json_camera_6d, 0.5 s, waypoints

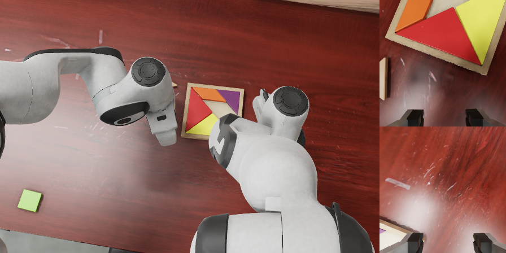R 195 42 1175, 0 32 95, 25 92 -32, 50. L -74 -34 1250, 4 28 96, 26 92 -29, 41. Camera 1226, 0 -33 -94
{"right": {"position": [0.195, 0.042, 1.175], "rotation": [0.969, -0.236, 0.078, 0.249, 0.916, -0.315], "gripper": 0.050}, "left": {"position": [-0.074, -0.034, 1.250], "rotation": [0.966, -0.258, 0.031, 0.256, 0.923, -0.286], "gripper": 0.041}}

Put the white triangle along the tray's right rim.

{"right": {"position": [0.049, -0.062, 1.237], "rotation": [0.972, -0.222, 0.077, 0.235, 0.917, -0.322], "gripper": 0.050}, "left": {"position": [-0.258, 0.076, 1.203], "rotation": [0.705, -0.680, 0.202, 0.710, 0.673, -0.208], "gripper": 0.041}}
